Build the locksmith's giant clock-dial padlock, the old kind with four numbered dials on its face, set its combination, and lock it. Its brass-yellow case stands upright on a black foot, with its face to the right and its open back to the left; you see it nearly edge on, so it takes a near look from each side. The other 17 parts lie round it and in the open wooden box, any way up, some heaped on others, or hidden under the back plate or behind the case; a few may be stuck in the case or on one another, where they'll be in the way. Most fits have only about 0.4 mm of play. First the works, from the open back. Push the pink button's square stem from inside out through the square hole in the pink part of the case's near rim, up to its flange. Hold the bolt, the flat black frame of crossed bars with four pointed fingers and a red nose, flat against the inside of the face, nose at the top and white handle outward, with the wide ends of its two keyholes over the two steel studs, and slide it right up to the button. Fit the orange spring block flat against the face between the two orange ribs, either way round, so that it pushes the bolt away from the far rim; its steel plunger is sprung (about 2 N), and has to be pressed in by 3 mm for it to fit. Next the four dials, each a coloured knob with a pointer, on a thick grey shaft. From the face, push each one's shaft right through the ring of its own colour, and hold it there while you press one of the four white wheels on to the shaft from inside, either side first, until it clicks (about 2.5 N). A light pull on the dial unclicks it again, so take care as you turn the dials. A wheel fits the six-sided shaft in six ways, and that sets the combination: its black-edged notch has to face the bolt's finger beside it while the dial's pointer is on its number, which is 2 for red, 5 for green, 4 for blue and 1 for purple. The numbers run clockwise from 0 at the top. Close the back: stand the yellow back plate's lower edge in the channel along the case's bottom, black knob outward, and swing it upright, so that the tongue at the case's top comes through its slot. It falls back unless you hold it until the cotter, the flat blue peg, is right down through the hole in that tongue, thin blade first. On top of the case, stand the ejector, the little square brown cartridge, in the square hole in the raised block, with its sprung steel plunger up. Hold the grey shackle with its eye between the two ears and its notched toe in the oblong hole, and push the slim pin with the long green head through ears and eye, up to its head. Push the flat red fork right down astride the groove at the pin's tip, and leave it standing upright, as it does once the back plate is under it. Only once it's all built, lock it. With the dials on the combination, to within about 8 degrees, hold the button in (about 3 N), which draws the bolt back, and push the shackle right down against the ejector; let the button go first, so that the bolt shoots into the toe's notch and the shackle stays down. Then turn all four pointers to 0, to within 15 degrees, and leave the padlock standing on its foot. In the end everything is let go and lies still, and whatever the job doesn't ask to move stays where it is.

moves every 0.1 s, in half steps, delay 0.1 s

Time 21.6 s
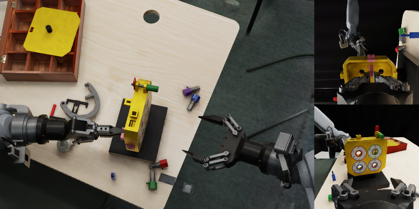C567 R520730326417536542545500589090e596705206 L484731326600500497500600499008e377666274

L512500495
L512498497
L512500495
L512500495
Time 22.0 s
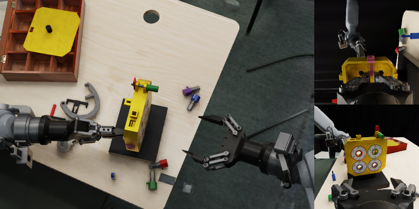C567 R520730326417536542545500589090e596705206 L486731326600500497500600499008e377666275

L512500495e503492516
L514500497e503490518
L510500496
L506500496
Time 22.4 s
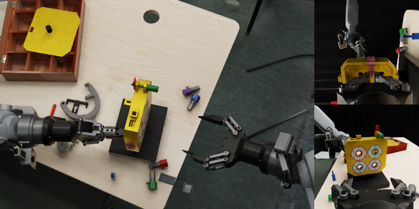C567 R520730326417536542545500589090e596705206 L488731325600500497500600499008e378665277

hold
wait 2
L502500498500514500492
L504500498500528498492
L504500504500532498492
